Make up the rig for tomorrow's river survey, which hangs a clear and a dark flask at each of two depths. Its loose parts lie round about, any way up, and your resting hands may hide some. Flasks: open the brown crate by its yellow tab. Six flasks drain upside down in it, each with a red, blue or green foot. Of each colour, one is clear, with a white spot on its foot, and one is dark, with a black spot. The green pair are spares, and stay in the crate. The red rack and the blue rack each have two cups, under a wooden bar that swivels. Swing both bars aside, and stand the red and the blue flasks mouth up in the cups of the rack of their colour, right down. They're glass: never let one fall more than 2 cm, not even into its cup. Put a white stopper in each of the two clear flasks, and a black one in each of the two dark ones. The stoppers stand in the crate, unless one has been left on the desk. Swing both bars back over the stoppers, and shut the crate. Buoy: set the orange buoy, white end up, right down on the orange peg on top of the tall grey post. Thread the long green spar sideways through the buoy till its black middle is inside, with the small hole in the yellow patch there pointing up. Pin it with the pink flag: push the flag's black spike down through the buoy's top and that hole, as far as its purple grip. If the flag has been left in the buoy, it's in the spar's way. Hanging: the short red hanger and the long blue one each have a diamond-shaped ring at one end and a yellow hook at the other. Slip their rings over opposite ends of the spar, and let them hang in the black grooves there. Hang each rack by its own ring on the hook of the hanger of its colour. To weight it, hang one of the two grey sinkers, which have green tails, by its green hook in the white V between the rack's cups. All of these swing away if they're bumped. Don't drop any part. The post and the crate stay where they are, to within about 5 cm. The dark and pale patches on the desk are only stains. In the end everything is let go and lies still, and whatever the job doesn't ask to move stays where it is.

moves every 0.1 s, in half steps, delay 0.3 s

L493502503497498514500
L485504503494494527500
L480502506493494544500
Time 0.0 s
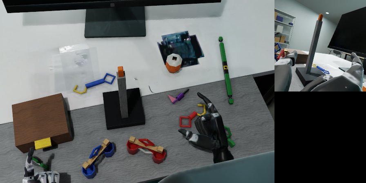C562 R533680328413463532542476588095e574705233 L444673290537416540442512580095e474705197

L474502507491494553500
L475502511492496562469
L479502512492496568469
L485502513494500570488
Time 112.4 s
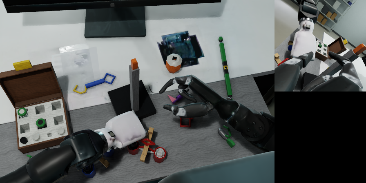C562 R514657327404518480473443578029e614674285 L495701317506600504589493545034e419662265

L474434515500492500493
L436452532494480499500
L403474546490470500500
L380494549488466500500
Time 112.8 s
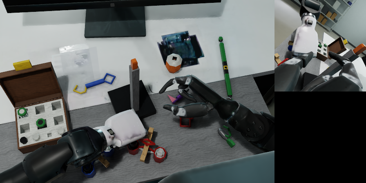C562 R514657327404518480473443578029e614674285 L495695316506600501589494545034e417659266

L375502542486466497500
L375502532487466495500
L374502526487464493500
L372500517487466491500
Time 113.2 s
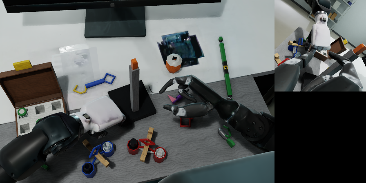C562 R514657327404518480473443578029e614674285 L478690323508600495580497560033e411652262

L371498513487466491500
L389510504491470492500
L406520499493474493500
L447540491495484495500
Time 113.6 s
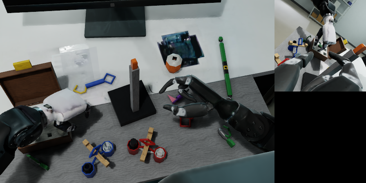C562 R514657327404518480473443578029e614674285 L456690327516598488565499576033e405649255

L476550489496492499500
L496536491
L501516494
L502504498e498494502
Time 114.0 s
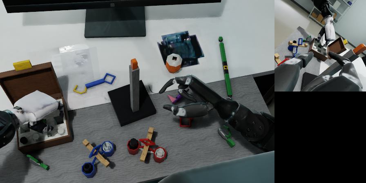C562 R514657327404518480473443578029e614674285 L441694327522597487553499585033e401648249

Le498492502
hold
L499496504
hold
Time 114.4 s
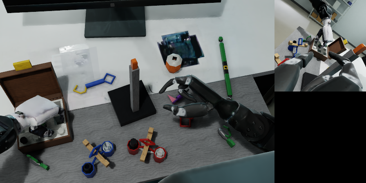C562 R514657327404518480473443578029e614674285 L441698326522597486553500585033e401649248

hold
hold
hold
hold
hold
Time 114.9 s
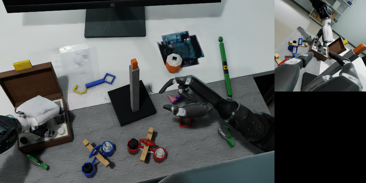C562 R514657327404518480473443578029e615674284 L441698326522597486553500585033e401649249

R520492502499504504500 L504510499500498498500
R538484506498510508500 L507520497
R556478507498516510500 L507528493
R566478507498518510500 L504530493
R560484506498516508500 L506530493
R550492504499514506500 L505528495
R528498502497508504500 L503522495
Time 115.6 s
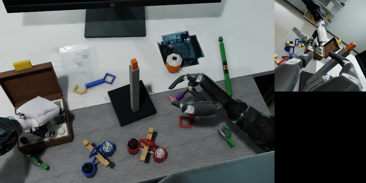C562 R521654328402512487482442579029e618675281 L441700326523597488552499585033e402650248

R513502498 L503514496e498496500
L501506496500498500478e498494502
L496504497500498502478
L498504498500500502493
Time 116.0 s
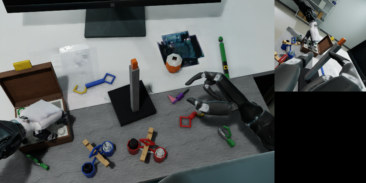C562 R528652329401509495490442581029e623674276 L442703326523597487552499585033e402652248

L500504498
hold
hold
hold
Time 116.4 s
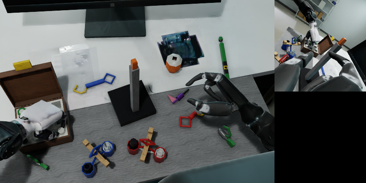C562 R529652329401509495491442581029e623674276 L442704326523597488551499586016e402651248

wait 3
L500490498
L500478498
L508452500
L514430501500504500500
L556414493504514501500
Re495508497 L590406490510520502500
Re493510496 L617410479512526500500
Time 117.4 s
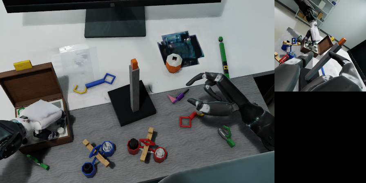C562 R529652329401508495491442581029e623674276 L443700325522596486551501586016e401649249

L622420472510528500500
L627432469509528496500
L632438472509528494500
L637446479506524489500
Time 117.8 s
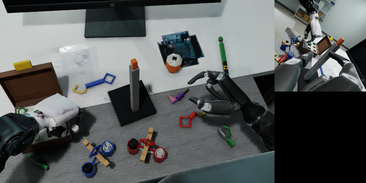C562 R530651329400508495492442581029e623675275 L458686321519597486561499579016e402644252

L642452486503522484500
L642472492500524488500
L644492494497524493500e595536585
L618514489497524505500e593532574
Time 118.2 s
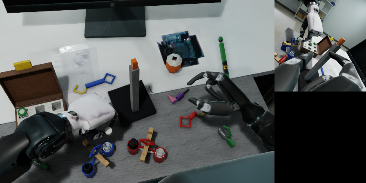C562 R529652329400508495491442581029e623675275 L483676316521597487572493569016e409644262

L595526485497522514500
L562530486500520520500
L543534488502516523500
L529538489504514521500e546514524
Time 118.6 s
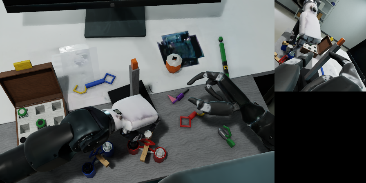C562 R529652329400508495491442581029e623675275 L506677313519596482582494556016e423649276

L523544488506514522500e543524517
L518550491503510513500
L512556490498506508500
L505540495
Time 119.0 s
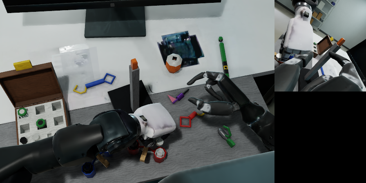C562 R529652329400508495491442581029e623675275 L513684311502599483587507548016e432650282

L504520499
L504508503e506526491
L503506505e506526491
L504508501
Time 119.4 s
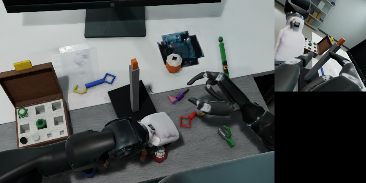C562 R529652329400508495491442581029e623675275 L514693309495598482588513545016e436655282

L502506500
hold
hold
hold
